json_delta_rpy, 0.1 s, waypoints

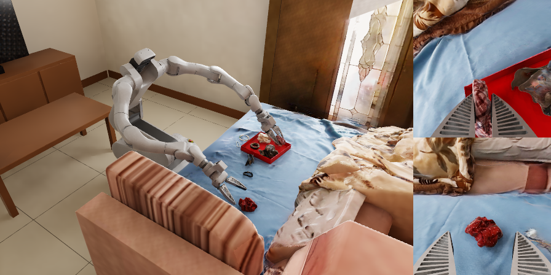R 809 -214 71, 88 2 -47, 3 -100 1, 116. L 792 382 69, 66 8 -75, -38 -82 -42, 31. Camera 1319 -1300 1257, -46 69 -56, 83 55 0

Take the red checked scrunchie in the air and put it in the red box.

{"right": {"position": {"x": 0.4, "y": -0.9, "z": -1.2}, "rotation": {"roll": 0.5, "pitch": 0.2, "yaw": -0.5}, "grip": 0.97}, "left": {"position": {"x": 0.0, "y": -1.2, "z": -7.2}, "rotation": {"roll": -0.6, "pitch": 0.2, "yaw": -0.7}, "grip": 0.22}}
